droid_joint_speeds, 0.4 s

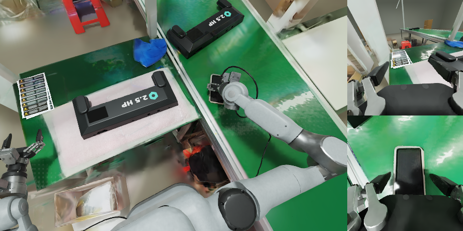R joints -149 4 106 111 131 -22 57, 451 -539 2, 43 -31 -85, -57 -82 0, 99. L joints 75 -49 -51 -119 -45 32 10, 546 340 129, 94 -23 -24, -24 -97 -1, 100. Camera 137 -56 880, 29 -20 -94, -43 -90 7

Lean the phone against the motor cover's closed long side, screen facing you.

[-0.04, -0.02, -0.05, -0.02, -0.05, 0.07, -0.06, 0.00, 0.00, 0.00, 0.00, 0.00, 0.00, 0.00, 0.00, 0.00]
